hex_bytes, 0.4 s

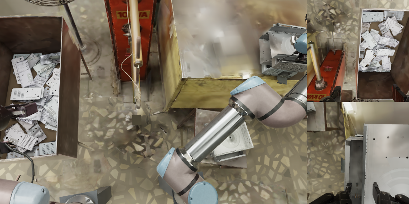R 879 959 595, 27 96 -2, 6 0 100, 39. L -349 626 174, -8 88 47, -99 -1 -15, 88. Camera 1165, 8 95 30, 100 -9 0

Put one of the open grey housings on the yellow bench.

80A7F88328008008008CB800800800800800800000
